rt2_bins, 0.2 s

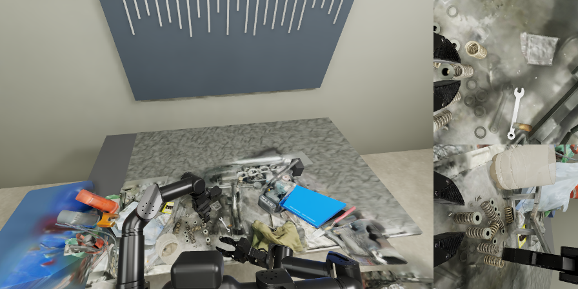R 285 -80 76, 46 79 -40, 87 -50 0, 37. L 428 2 93, 0 0 -100, -76 -65 0, 23. Camera -83 -59 1214, 70 -3 -71, -6 -100 -2

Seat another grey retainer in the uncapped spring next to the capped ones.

0 128 128 128 128 128 128 164 129 128 115 128 128 128 223
